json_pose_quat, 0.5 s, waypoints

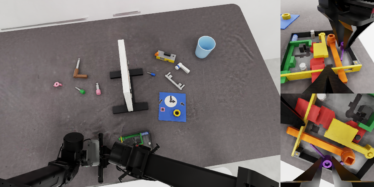R 144 3 23, -3 3 -100, 50 -87 -4, 13. L 180 71 22, -6 -93 -35, -100 6 0, 0. Camera 149 -6 747, 35 -4 -94, -14 -99 -1
{"right": {"position": [0.144, 0.003, 0.023], "rotation": [0.020, -0.966, -0.256, 0.008], "gripper": 0.013}, "left": {"position": [0.180, 0.071, 0.022], "rotation": [0.415, 0.563, -0.598, 0.390], "gripper": 0.000}}

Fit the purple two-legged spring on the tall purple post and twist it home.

{"right": {"position": [0.143, 0.003, 0.021], "rotation": [0.016, -0.967, -0.255, 0.010], "gripper": 0.028}, "left": {"position": [0.181, 0.074, 0.014], "rotation": [0.406, 0.580, -0.595, 0.380]}}
